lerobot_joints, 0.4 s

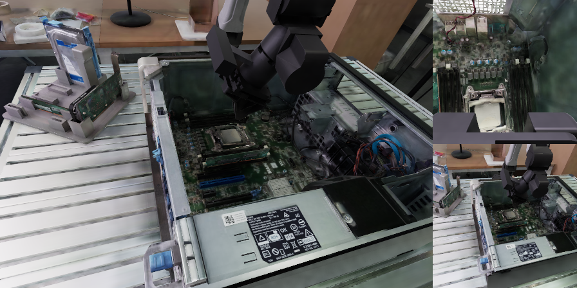R joints 27 112 87 -74 26 90, 305 116 83, 6 -46 -89, -88 -45 17, 16. Camera 723 143 398, -69 -11 -71, -27 96 11
{"j1.pos": 26.8, "j2.pos": 111.9, "j3.pos": 86.8, "j4.pos": -74.5, "j5.pos": 25.6, "j6.pos": 89.5, "grip.pos": 21}

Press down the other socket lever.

{"j1.pos": 26.5, "j2.pos": 103.2, "j3.pos": 94.3, "j4.pos": -77.6, "j5.pos": 24.2, "j6.pos": 83.4, "grip.pos": 41}
